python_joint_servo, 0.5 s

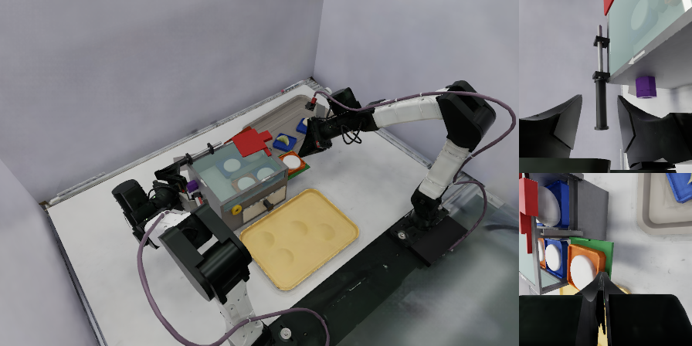R joints 11 90 51 -3 -26 32, 367 -150 122, 58 54 -60, 5 -77 -64, 0. L joints 8 104 59 15 74 102, 456 222 192, 39 -91 -14, -31 1 -95, 50. Camera -154 415 903, 52 -39 -76, -61 -80 0
right.servo_j([0.188, 1.567, 0.886, -0.060, -0.446, 0.562])
right.gripper.move(0.000)
left.servo_j([0.140, 1.807, 1.030, 0.268, 1.283, 1.772])
left.gripper.move(0.050)

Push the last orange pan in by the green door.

right.servo_j([0.213, 1.574, 0.893, -0.063, -0.452, 0.556])
